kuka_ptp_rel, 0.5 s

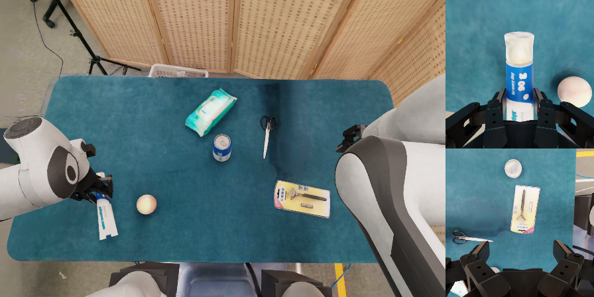R joints -1 -40 -1 -152 0 114 44, 341 -259 326, 2 0 -100, -100 1 -2, 85. L joints 25 -8 0 -161 2 137 -41, 276 383 106, -24 -9 -97, 34 -94 0, 36. Camera 166 14 863, 36 1 -93, 6 -100 1

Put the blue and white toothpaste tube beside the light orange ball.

L: PTP_REL {A1 0.20, A2 12.96, A3 0.12, A4 0.32, A5 0.94, A6 12.65, A7 -0.74}
L: GRIP(0.0)
